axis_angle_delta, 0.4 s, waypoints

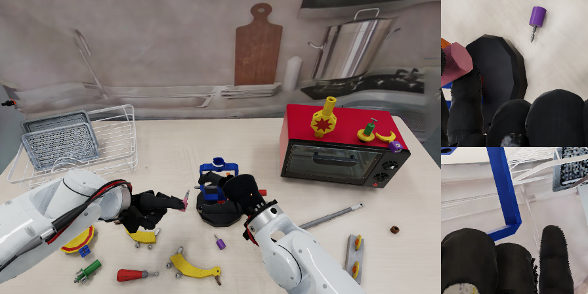R 419 42 186, 4 92 -38, -97 -6 -23, 47, tips -20 -124 197, -11 -189 195, -4 -127 90, 6 -125 86, 10 -127 69. L 410 102 155, -2 -100 -4, 29 3 -96, 14, tips -17 147 187, -15 163 177, -11 134 94, -1 132 79, 10 126 67. Camera 95 -10 697, 69 2 -72, 0 -100 -3

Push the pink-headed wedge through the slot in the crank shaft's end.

right position: -0.8 0.5 -2.9; rotation: 0.77 -0.15 0.63 2.6; gripper: 4.9; thumb: 0.0 0.0 0.0; index: 0.0 0.0 0.0
left position: 1.2 -1.6 -2.4; rotation: -0.02 0.76 0.65 15.8; gripper: 0.0; thumb: 0.0 0.0 0.0; ring: 0.0 0.0 0.0
